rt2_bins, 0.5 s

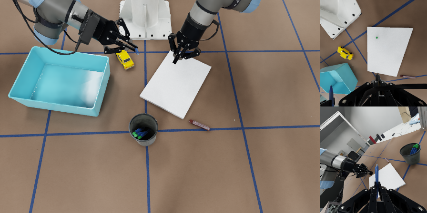R 362 -46 228, 21 84 -49, 55 -52 -65, 9. L 374 108 166, 23 -34 -91, 50 84 -19, 3. Camera 847 -9 802, -41 7 -91, 6 100 5

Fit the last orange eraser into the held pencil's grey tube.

0 128 128 128 128 128 128 254 157 77 175 81 114 173 254
